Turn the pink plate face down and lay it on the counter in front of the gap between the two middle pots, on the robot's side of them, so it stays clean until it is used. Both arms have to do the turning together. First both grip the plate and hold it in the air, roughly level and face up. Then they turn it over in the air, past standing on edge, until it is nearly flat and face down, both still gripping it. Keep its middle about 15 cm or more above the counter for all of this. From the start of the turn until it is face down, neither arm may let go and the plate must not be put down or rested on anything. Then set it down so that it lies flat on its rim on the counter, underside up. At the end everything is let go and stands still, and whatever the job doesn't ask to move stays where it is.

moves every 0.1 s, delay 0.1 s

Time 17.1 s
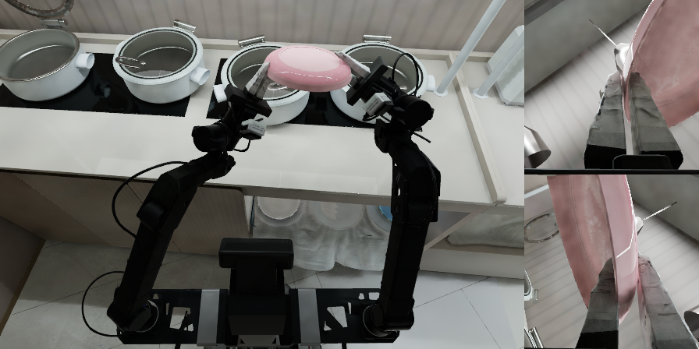C559 R535611387415453525551415513016 L501610383553423535579560511006

R502496505511500501490 L504499508511500501496
R501497503507500500490 L503501506507500501496
R500498501504499500490 L503501504
L502502503
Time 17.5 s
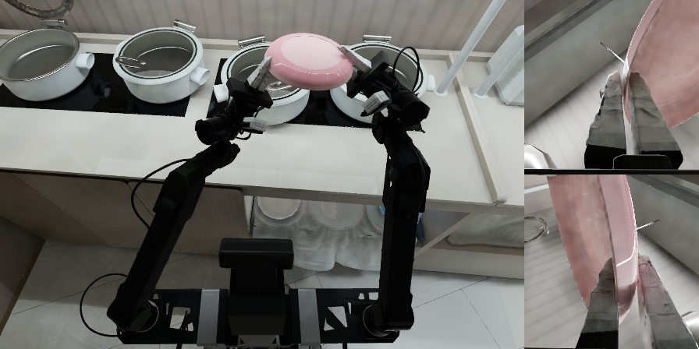C559 R536609389416449518552415501016 L502608385554419523579558520006

L502503502
L502503502
L501502501
L502502501
L501502501
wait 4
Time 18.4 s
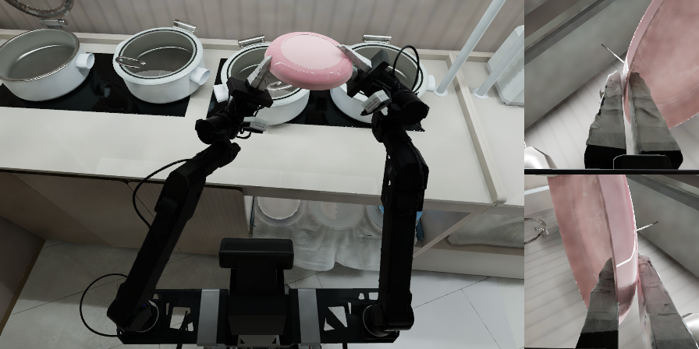C559 R536609390416449517552415501015 L502608385554419522579558520006

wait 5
R500500500500500500515
R500500500500500500515
R501499500500501501512
R502498501 L498498499
R501498501 L498498499
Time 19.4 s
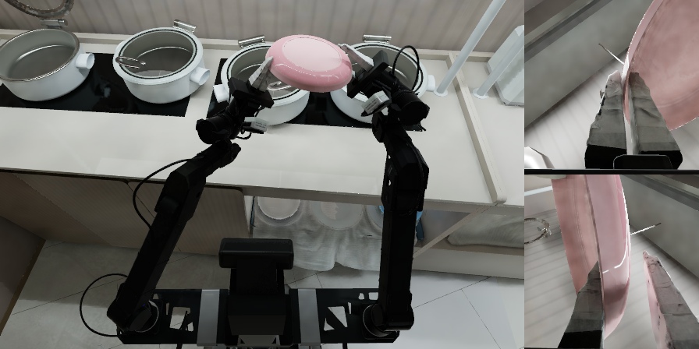C559 R536610389415450517551414500029 L502609386555419523578559519005

R501498501 L499498500
hold
R503501499499500498525
R505503498499500496525
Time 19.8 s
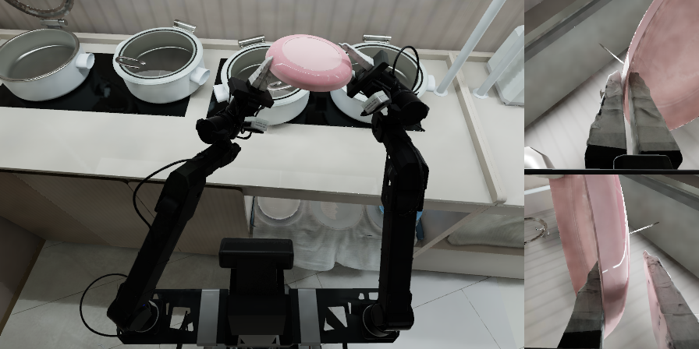C559 R536610390416449517552414500035 L502609386555419523579559519005

R512506496499501491531 L496500501499499501496
R518510496498502487519 L493499502
R524509493496504484520 L479500506497495505496
R527508491495505483511 L464498509496492508496
